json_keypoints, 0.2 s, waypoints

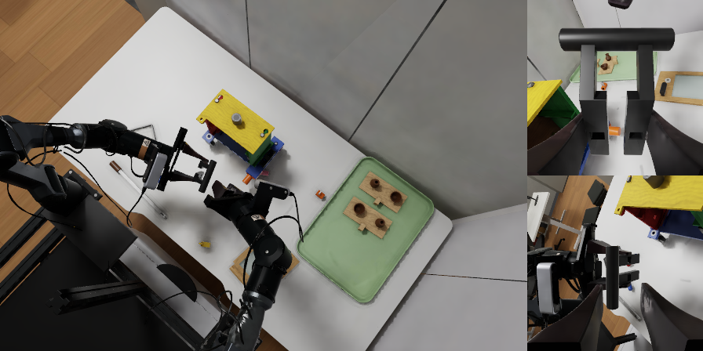R 274 -63 301, 21 81 -55, 40 -58 -71, 34. L 277 34 216, 35 -88 -31, -92 -28 -26, 50. Camera 204 -239 1191, 16 14 -98, 64 -77 0
{"right": {"points": [249.6, -160.3, 366.8, 263.2, -47.2, 320.3, 285.2, -78.8, 281.8]}, "left": {"points": [234.2, 139.6, 253.1, 244.2, 24.0, 206.5, 308.9, 43.4, 224.8]}}

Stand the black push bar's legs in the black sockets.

{"right": {"points": [250.4, -160.6, 367.0, 263.6, -47.3, 320.7, 285.7, -78.9, 282.0]}, "left": {"points": [247.8, 122.5, 254.8, 278.2, 11.6, 217.7, 304.4, 19.8, 225.7]}}
